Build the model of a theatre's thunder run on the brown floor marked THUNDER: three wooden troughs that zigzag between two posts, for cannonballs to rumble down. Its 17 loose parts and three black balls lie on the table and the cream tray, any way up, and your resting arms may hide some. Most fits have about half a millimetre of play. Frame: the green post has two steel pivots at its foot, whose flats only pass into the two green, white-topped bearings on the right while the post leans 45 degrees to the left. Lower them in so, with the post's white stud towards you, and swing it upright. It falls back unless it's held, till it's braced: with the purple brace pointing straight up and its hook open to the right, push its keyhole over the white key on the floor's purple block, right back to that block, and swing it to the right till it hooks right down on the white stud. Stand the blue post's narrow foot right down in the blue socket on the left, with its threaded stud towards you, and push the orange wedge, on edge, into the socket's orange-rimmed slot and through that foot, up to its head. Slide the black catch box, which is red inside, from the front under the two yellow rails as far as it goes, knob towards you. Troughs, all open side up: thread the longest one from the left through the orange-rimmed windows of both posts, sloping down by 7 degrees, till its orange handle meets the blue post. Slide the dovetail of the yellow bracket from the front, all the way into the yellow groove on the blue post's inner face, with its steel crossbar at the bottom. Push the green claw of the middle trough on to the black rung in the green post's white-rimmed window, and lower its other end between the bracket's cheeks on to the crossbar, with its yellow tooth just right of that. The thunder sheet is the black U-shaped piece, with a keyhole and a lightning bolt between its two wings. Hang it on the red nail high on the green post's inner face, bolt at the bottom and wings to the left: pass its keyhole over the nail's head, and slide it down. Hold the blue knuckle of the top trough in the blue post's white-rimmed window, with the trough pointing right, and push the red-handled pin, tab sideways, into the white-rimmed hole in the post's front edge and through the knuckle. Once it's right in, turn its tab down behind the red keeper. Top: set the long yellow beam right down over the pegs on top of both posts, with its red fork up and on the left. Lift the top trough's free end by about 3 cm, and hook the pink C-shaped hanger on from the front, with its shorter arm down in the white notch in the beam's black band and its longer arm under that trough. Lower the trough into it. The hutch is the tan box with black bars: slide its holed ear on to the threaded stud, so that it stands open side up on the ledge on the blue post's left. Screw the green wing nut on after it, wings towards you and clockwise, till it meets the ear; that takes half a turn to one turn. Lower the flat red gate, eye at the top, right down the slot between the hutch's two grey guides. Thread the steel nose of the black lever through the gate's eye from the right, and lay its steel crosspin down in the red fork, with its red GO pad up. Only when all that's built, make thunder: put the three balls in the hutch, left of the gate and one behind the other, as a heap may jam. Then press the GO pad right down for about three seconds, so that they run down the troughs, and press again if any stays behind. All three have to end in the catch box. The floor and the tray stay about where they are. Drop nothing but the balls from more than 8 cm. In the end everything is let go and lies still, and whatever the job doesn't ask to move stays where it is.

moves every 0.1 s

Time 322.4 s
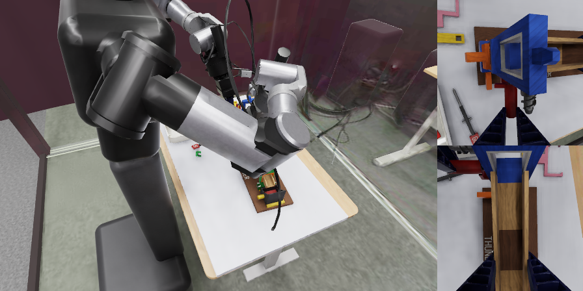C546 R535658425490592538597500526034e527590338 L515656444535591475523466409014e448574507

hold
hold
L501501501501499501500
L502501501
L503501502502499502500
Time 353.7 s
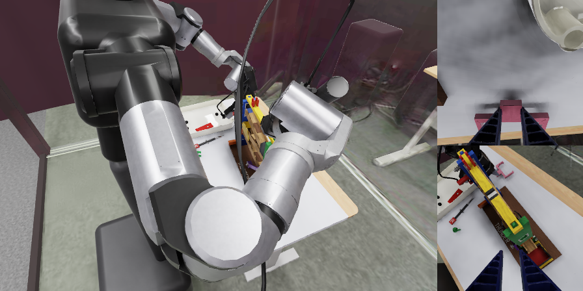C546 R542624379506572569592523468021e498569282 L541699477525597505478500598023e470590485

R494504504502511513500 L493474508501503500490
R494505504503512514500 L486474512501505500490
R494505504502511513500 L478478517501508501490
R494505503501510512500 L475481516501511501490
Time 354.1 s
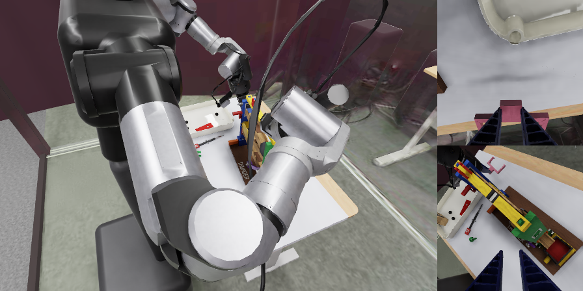C546 R539626381503571570579541455021e498571282 L535689483525597504487499599023e464582495

R495503503501508509500 L480486513501509501490
R495503503501509511500 L481485508501513501490
R493505504502511514500 L479482505502518501490
R494505505502512514500 L479480507503518501490e479483517
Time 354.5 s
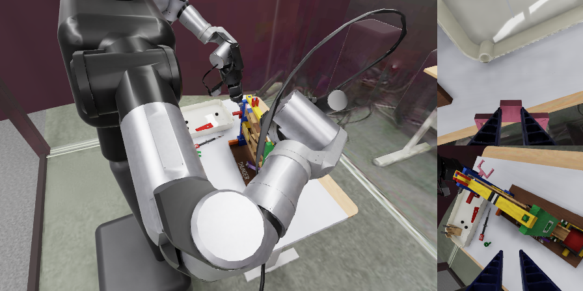C546 R537627382502570571563555445021e498572282 L526682487524597502508496600023e457574503

R493505504501512515500 L482482500502519501490e482485513
R493506504501511515500 L484483497501519501490
R494505504501511515500 L486483497502519500490
R493505504501512515500 L488483496502519500490
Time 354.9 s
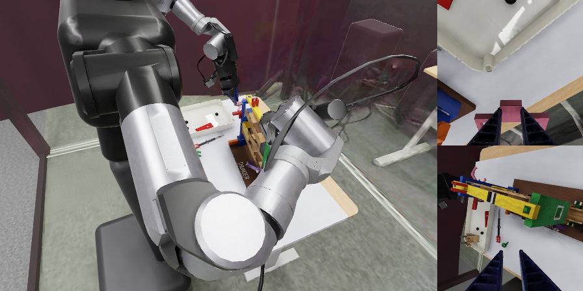C546 R534629384499569573540567437021e498573283 L520676486523597498535494593023e451568507

R493505505501512515500 L488484495502519500490
R492506504501511516500e498510502 L489484494502519500490
R493505504501511516500e498510502 L489485493502519500490
R494505504500511515500 L490486492502519500490
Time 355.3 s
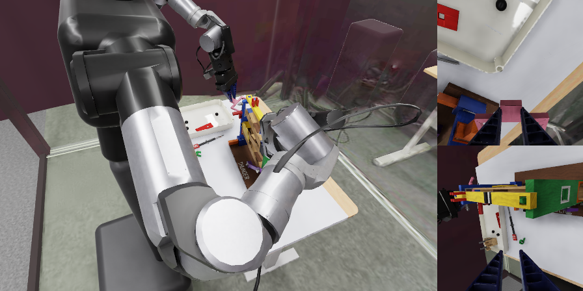C546 R531631385496567574512574434021e498576283 L516669484522597494560491579023e448563509

R493505504500511515500 L490486492502519500490
R493505505500511516500 L491486491501519500490
R493505504500511516500 L492486491501519499490
R494505504500511515500 L492487491502519499490
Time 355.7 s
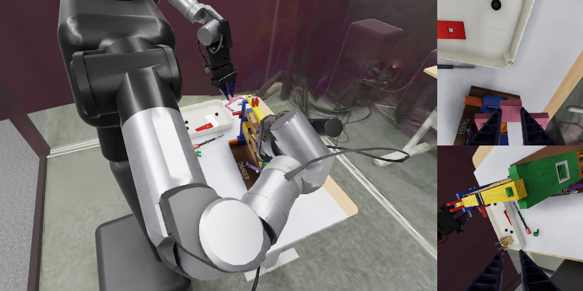C546 R529633387493566575485573434021e497578284 L512664480521597490580489559023e446559510

R493505504500511516500 L492487490502519499490
R492506504500511516500 L492487488502519499490
R493506504499510516500 L493487488502519499490
R493506504499510516500 L494487487501519498490
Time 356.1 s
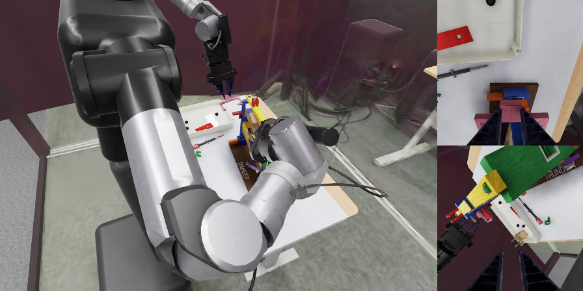C546 R526635389490564576458566438021e497579284 L509659475519597487593486534023e444556510

R493505504499510516500 L494487488501519498490
R493505504500510516500 L494488487501519498490
R493506504499510516500e496510502 L495488486501519497490
R493506504499510517500 L495489485502519497490
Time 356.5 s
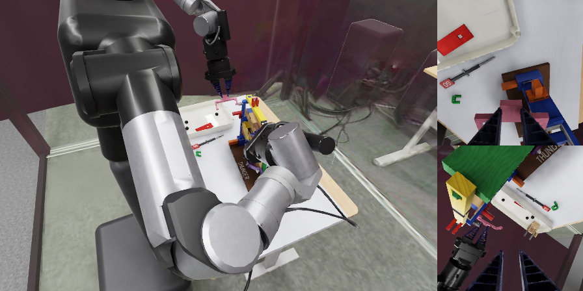C546 R523637391486562577435553446021e496582285 L506655470518597483598483507023e443553511

R493506504499510517500 L495489485502519498490
R493506503498510517500 L496489484501519497490
R492506504498509517500 L496490482501519497490
R493505504499509516500 L495491482501519497490
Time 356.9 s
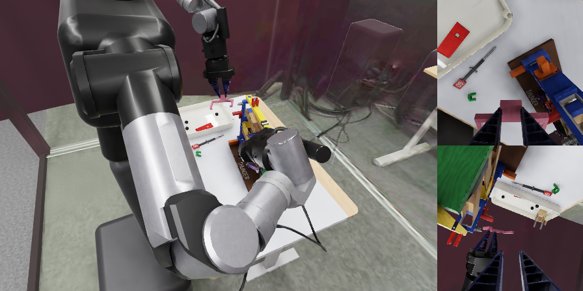C546 R520639392482560578417534455021e495584286 L504651463517596480595479479023e444552510

R493505505499510516500 L496491481501520497490e502503500
R493506504498509517500 L496492480501519497490
R492506504498509517500 L496493478500519496490
R493505504498509517500 L495494477500520496490
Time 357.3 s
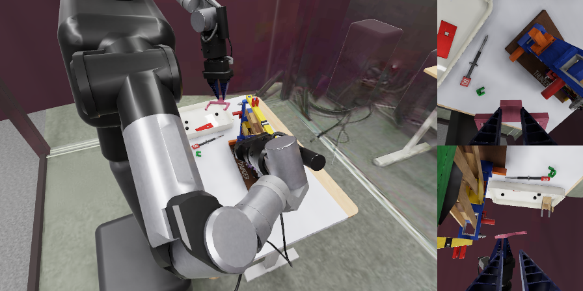C546 R517641394479557580406511467021e495586286 L503648455516596476585474453023e446553510

R492505504498508517500 L497494477501519496490
R493506504498508517500 L497496475501519496490
R494505505498509517500 L498497474501520496490
R493505504498509517500 L498499471500520496490
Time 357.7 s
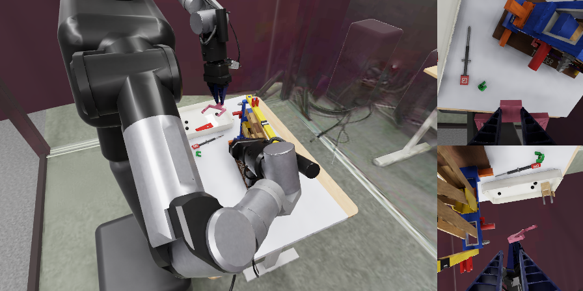C546 R515643396475553581403486480021e494588287 L502647445514595472567470432023e451555508

R493505504498508517500 L499500469500519495490
R493506503498507517500 L499505467500517495490
R494505504498506515500 L499509465501516496490
R495504503498505511500 L498508473501512497490
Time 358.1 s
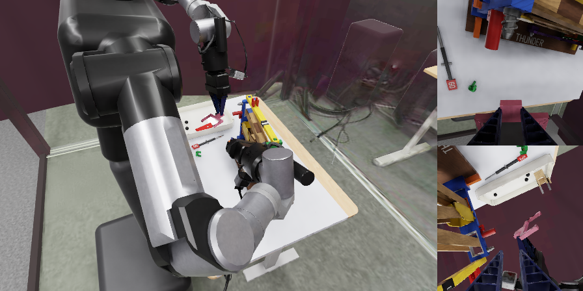C546 R512645397472549582407464490021e494589288 L502649432513594470547467418023e459559504

R496503503498505511500 L499510475500509498490
R495503503498505513500 L501514474500507498490
R496503503498504511500 L501513475500506499490
R495504503498505512500 L500511483500504500490
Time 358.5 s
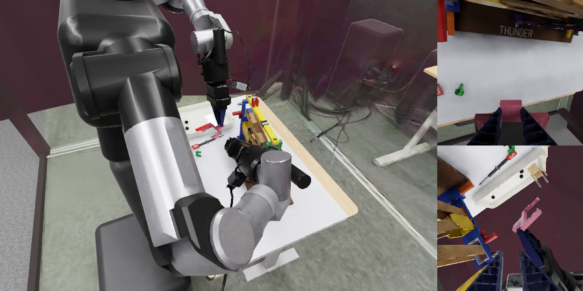C546 R510646399470547583414449497021e494590289 L502653422513594468538465414023e466564499

R494505504498507516500e495508503 L501511487
R492506504497507518500e495509504 L500507493
R492505504497507518500 L499503498
R493505504497507518500 L499501502
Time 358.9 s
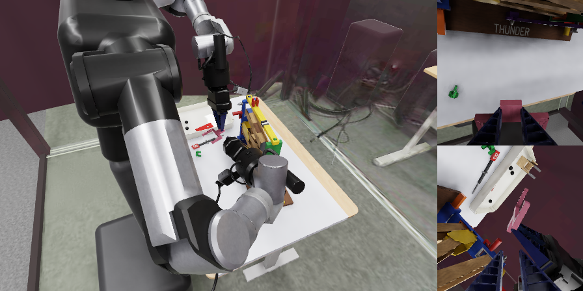C546 R507648400467542585430429508021e493593290 L502655419512594468537465414023e468566497

R493506504497506518500 L499501501
R493505503497505516500 L499501501
R494504503497505514500 L499501501
R496503503498504511500 L499501501
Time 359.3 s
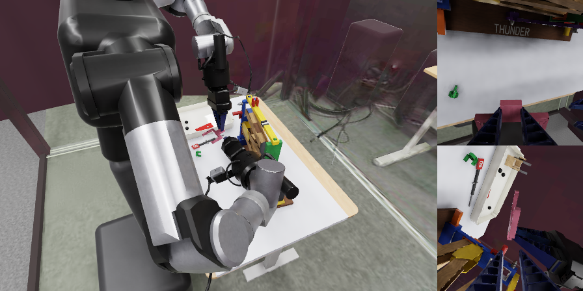C546 R505650402465538586448416516021e492595291 L502655419512594468537465414023e468566497

R496503503498504511500 L499501501
R495504503497504512500
R496503503498503509500
R498501502499502506500
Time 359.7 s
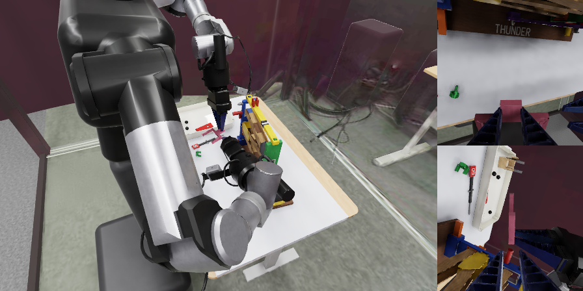C546 R503651403464535587461410520021e492596292 L502655419512594468538466414023e468566497

R499501501499501505500
R499501501500501503500
hold
hold
